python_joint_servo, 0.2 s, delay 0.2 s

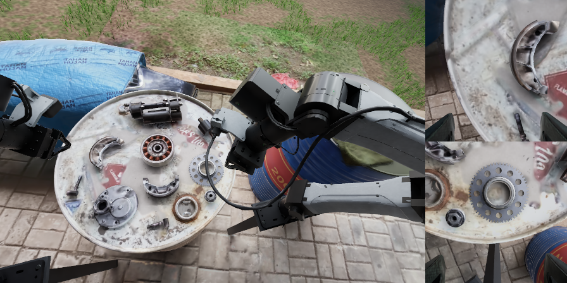R joints 48 64 64 -72 -3 -5, 145 -206 193, 18 26 -95, 81 -59 -1, 72. L joints -28 81 63 -48 1 2, 287 223 141, 34 -20 -92, -51 -86 0, 64. Camera -30 -51 613, 44 -23 -87, -25 -96 12
right.servo_j([0.841, 1.125, 1.124, -1.251, -0.044, -0.090])
right.gripper.move(0.072)
left.servo_j([-0.495, 1.418, 1.097, -0.842, 0.016, 0.038])
left.gripper.move(0.064)

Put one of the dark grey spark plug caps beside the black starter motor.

right.servo_j([1.071, 1.233, 1.081, -1.122, -0.023, -0.066])
right.gripper.move(0.063)
left.servo_j([-0.553, 1.487, 1.076, -0.761, 0.013, 0.018])
left.gripper.move(0.059)
